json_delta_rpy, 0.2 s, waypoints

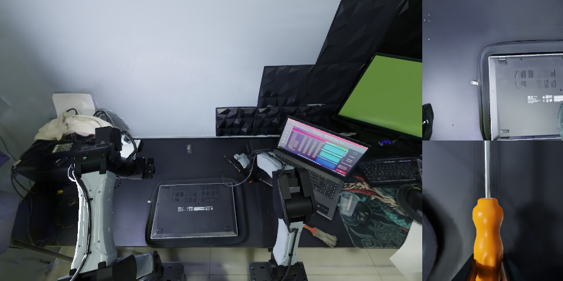R 403 -160 29, 20 16 -97, 61 -79 0, 19. L 278 270 299, 46 -3 -89, -1 -100 2, 98. Camera -72 -9 852, 66 3 -75, 1 -100 -3

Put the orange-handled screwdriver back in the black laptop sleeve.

{"right": {"position": {"x": 1.1, "y": -3.8, "z": -5.4}, "rotation": {"roll": -0.2, "pitch": 0.4, "yaw": -0.1}, "grip": 0.00}, "left": {"position": {"x": 0.0, "y": -0.1, "z": 0.0}}}
